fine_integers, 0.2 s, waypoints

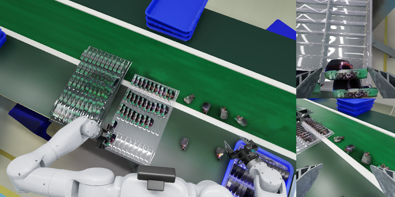R 262 -396 222, 76 31 -56, 39 -92 1, 82. L 237 265 48, -5 -34 -94, -98 22 -3, 81. Camera 65 31 1258, 35 2 -94, 9 -100 1
26224,-39596,22205,-25815,-5251,-13667,8181,23745,26527,4819,17833,-22387,3491,8113

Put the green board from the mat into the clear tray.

26224,-39596,22205,-25815,-5251,-13667,8181,23745,26529,4818,17822,-22385,3498,8260
